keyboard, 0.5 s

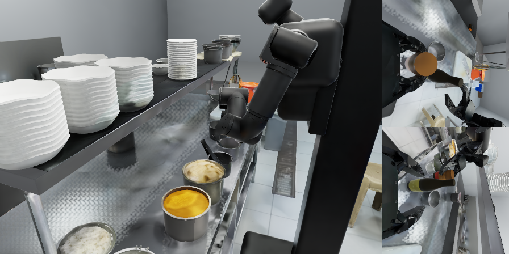R 351 530 1440, -89 38 -27, -29 0 96, 93. L 224 537 1317, 10 66 75, 99 1 -14, 67. Camera 701, 0 40 92, 100 0 0

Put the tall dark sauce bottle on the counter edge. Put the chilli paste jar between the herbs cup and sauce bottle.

R> d18 r20 w50 e2 L> d33 f48 s9 e3 x41
